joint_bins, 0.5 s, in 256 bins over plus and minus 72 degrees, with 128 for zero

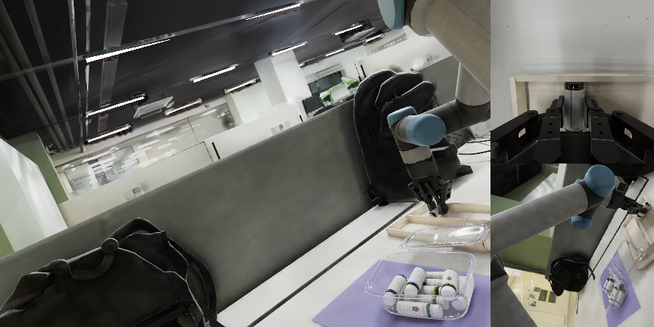R joints -216 -50 97 -136 -90 60, 598 -265 27, 0 0 -100, -100 9 0, 22. Camera -34 562 435, 89 -45 -7, -44 -81 -40

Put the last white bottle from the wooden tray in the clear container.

128 120 127 137 128 128 1
